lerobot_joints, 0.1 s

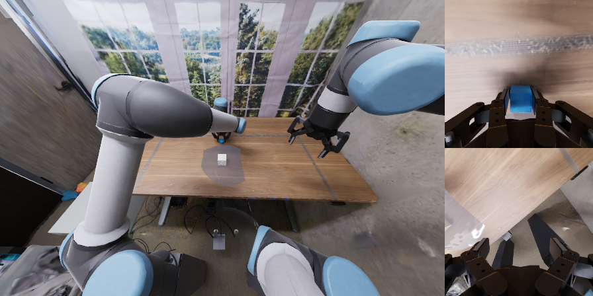R joints -204 -116 115 -88 -90 18, 332 -252 323, -1 0 -100, -66 -75 0, 85. L joints -207 -47 82 -124 -90 -25, 694 47 20, 0 1 -100, -3 -100 -1, 33. Camera 34 19 633, 69 2 -72, 2 -100 -1
{"right_j1.pos": -204.1, "right_j2.pos": -116.0, "right_j3.pos": 114.9, "right_j4.pos": -88.4, "right_j5.pos": -90.1, "right_j6.pos": 17.6, "right_grip.pos": 100, "left_j1.pos": -207.1, "left_j2.pos": -46.9, "left_j3.pos": 81.6, "left_j4.pos": -124.4, "left_j5.pos": -89.9, "left_j6.pos": -25.0, "left_grip.pos": 38}

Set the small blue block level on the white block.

{"right_j1.pos": -204.1, "right_j2.pos": -116.0, "right_j3.pos": 114.9, "right_j4.pos": -88.4, "right_j5.pos": -90.1, "right_j6.pos": 17.6, "right_grip.pos": 100, "left_j1.pos": -207.1, "left_j2.pos": -46.9, "left_j3.pos": 81.7, "left_j4.pos": -124.6, "left_j5.pos": -89.9, "left_j6.pos": -25.1, "left_grip.pos": 0}
